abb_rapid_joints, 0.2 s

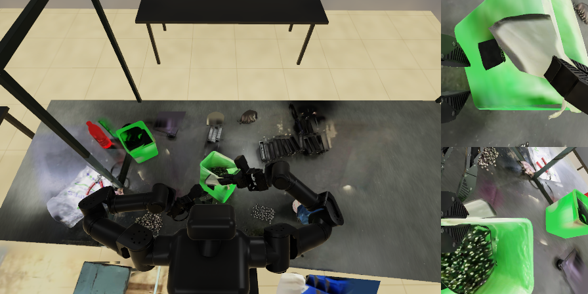R joints -35 -59 27 -133 -111 62 -20, 357 -42 226, 23 71 -67, 77 -55 -32, 7. L joints -66 64 -86 -148 95 40 45, 295 26 130, 43 -47 -77, -78 -62 -6, 34. Camera -81 -28 1338, 49 -1 -87, -1 -100 1
T_ROB_R: MoveAbsJ [-34.8,-58.7,27.4,-132.6,-110.7,62.0,-19.8], vmax, fine, tool0;
T_ROB_R: g_MoveTo 7.2;
T_ROB_L: MoveAbsJ [-65.7,64.4,-86.3,-147.9,95.1,40.4,45.3], vmax, fine, tool0;
T_ROB_L: g_MoveTo 33.7;

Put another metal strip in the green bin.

T_ROB_R: MoveAbsJ [-35.4,-58.8,27.4,-131.2,-110.9,62.8,-18.6], vmax, fine, tool0;
T_ROB_R: g_MoveTo 0.0;
T_ROB_L: MoveAbsJ [-47.3,61.6,-89.5,-145.5,77.7,29.7,50.3], vmax, fine, tool0;
T_ROB_L: g_MoveTo 34.2;
